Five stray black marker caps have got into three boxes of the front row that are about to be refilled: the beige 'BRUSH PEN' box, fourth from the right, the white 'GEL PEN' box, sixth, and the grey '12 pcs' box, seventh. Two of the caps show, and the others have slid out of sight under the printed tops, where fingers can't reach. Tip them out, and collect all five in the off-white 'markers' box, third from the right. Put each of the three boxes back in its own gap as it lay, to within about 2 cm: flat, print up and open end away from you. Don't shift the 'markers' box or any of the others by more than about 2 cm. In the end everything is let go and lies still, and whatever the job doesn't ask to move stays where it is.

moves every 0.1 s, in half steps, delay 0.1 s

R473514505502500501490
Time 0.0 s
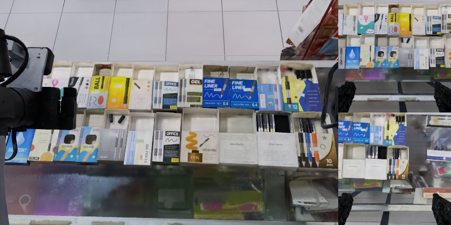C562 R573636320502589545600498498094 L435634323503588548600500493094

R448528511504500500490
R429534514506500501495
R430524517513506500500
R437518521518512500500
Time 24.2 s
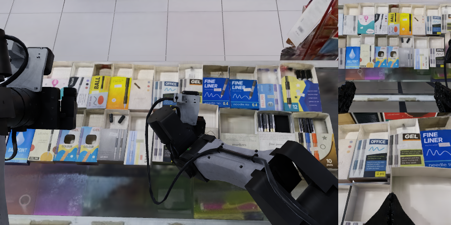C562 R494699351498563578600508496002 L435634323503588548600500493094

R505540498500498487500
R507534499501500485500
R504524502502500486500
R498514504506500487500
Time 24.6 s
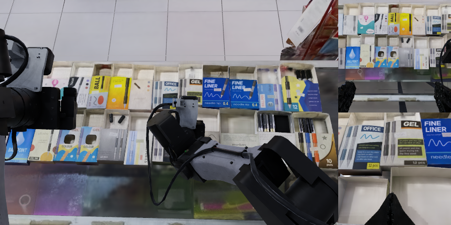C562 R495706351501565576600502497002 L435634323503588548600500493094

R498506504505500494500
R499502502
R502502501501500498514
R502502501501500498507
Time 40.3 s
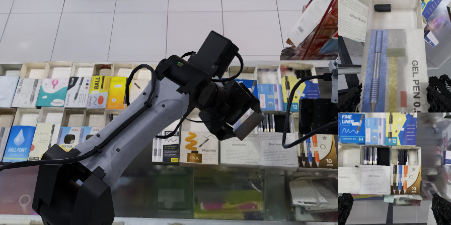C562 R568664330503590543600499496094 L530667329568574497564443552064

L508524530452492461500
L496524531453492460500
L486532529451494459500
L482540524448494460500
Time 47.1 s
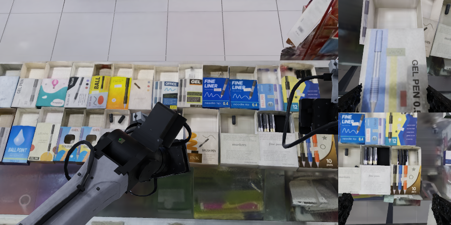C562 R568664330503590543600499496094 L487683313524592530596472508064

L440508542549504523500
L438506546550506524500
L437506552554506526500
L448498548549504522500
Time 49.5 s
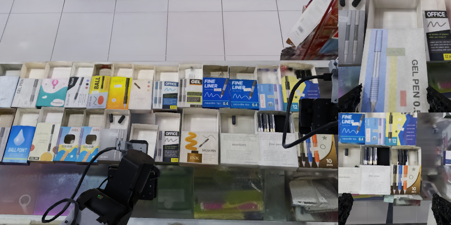C562 R568664330503590543600499496094 L467702316508580559599498489064

L495482524514492502500
L496486518511494501500
L498492513506496501500
L501496507
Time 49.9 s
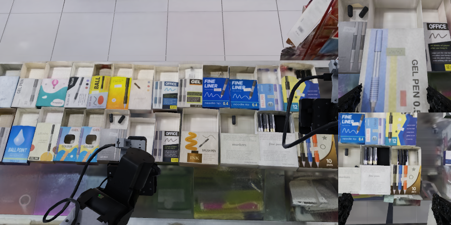C562 R568664330503590543600499496094 L467700318505577564600500492064

L501498503
hold
hold
hold
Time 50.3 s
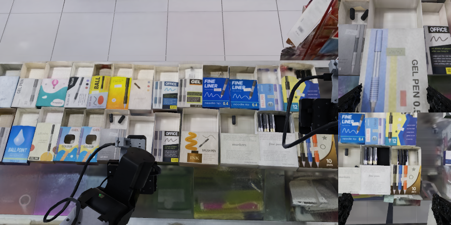C562 R568664330503590543600499496094 L466700319505576565600500493064

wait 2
L498508499
L494516499500498500500
L494522499
L495530497
L495530497
L496528500
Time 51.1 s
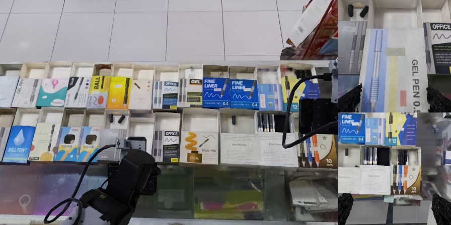C562 R568664330503590543600499496094 L466703319504576565600500493064

L497526501
L497524501
L497528501
L497534501
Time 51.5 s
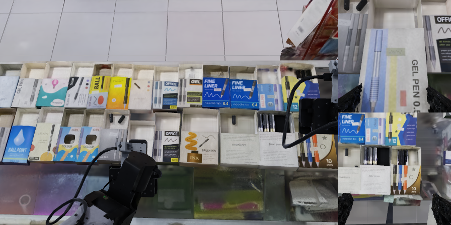C562 R568664330503590543600499496094 L466707319504576564600500493064

L496530500
L496522503
L497508505
L498504504
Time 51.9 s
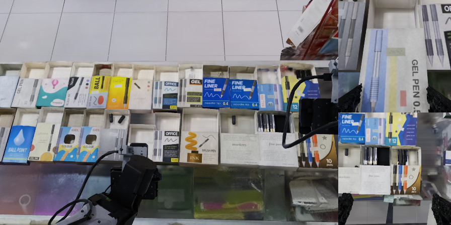C562 R568664330503590543600499496094 L466711319504577564600500493064

L496504500502500501521
L493506497499500502521
L494508495499500502514
L492510494
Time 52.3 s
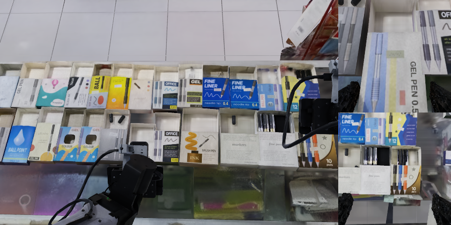C562 R568664330503590543600499496094 L466710320505575566600499493084

L494508495
L495506496
L499498475
L498494450
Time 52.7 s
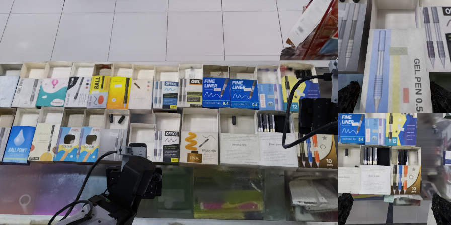C562 R568664330503590543600499496094 L466711319504576565600500494084

L495488431
L494486421
L487498440493494501500
L479512456488490506500
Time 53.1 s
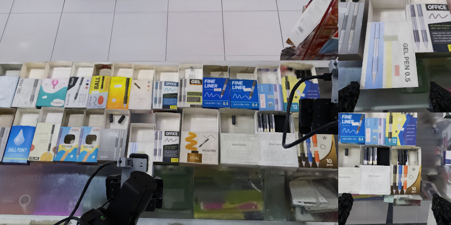C562 R568664330503590543600499496094 L468707312509572569599498489084

L475520473488490507494
L481516480490492506494
L488512483492494503488
L491510487495496502488
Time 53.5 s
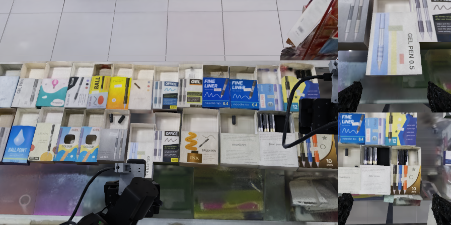C562 R568664330503590543600499496094 L466708309505574567600500492077

L494508488495498502488
L496504494497498501488
L499500497500500500488
L500498500501500498488
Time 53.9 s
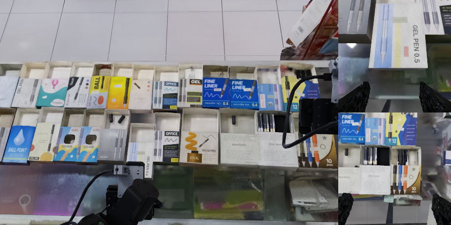C562 R568664330503590543600499496094 L465709307503576565600501494058

L502496501501500498488
L502498501501500498488
L502500501500500500491
hold
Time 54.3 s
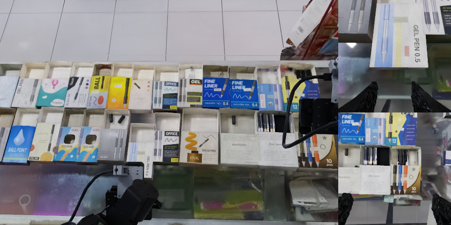C562 R568664330503590543600499496094 L464709307504576565600501494041

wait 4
L499498520
L497498539
L500494555
L511486570504506495500
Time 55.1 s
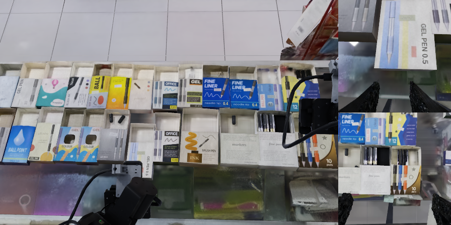C562 R568664330503590543600499496094 L462712308499578563600503497038

L525474581511512492500
L524474578511514492500
L526476566511514490500
L525480550511514492500
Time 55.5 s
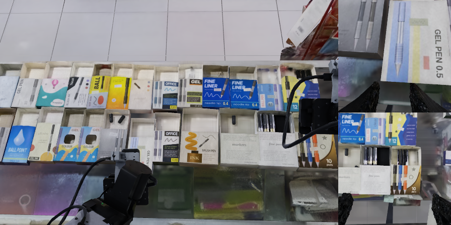C562 R568664330503590543600499496094 L460712316498579562600504499038

L523482540511512492500
L520484536510510494500
L519474520508508493500
L518468504508508493500
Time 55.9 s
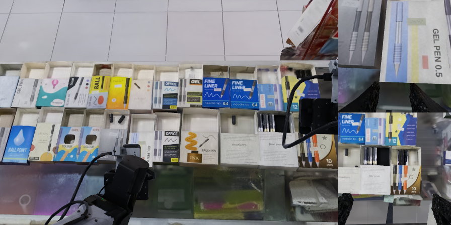C562 R568664330503590543600499496094 L461713318500578563600503497038

L512432503501508494494
L502404505494508495494
L481410522487508496491
L462436528481508498493
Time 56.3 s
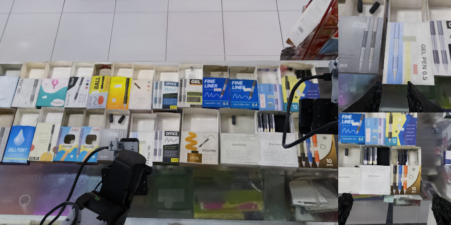C562 R568664330503590543600499496094 L461702321502575566600500497031

L454476518475510501500
L480494504479516501500
L493496510485520499500
L494492517488518497500
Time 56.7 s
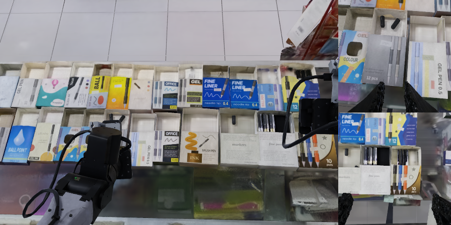C562 R568664330503590543600499496094 L453696324499580560600501500026

L489486528493514497500
L493482528495514496500
L499484524497514496500
L500486522497514496500
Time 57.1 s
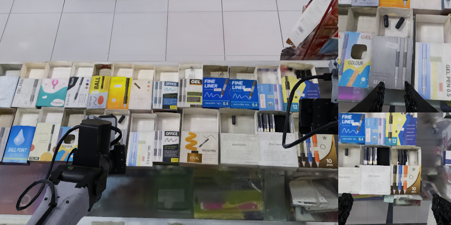C562 R568664330503590543600499496094 L450697327500583556600501499026

L499486521497512496500
L499484521498512495500
L498482523500510496500
L501484521500510496500
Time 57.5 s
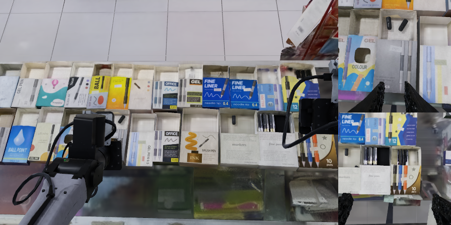C562 R568664330503590543600499496094 L448696329501584554600501498026

L506486516500510496500
L507488512502510496500
L508488511502510496500
L508486511503510495500
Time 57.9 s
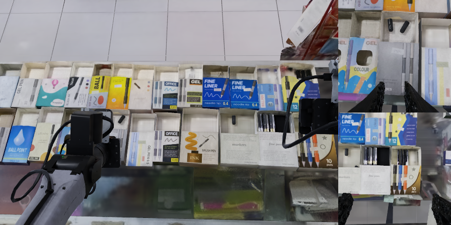C562 R568664330503590543600499496094 L447696330501585553600501497026

L508486511503508495500
L508488511502508496500
L507492508501506498500
L504498502
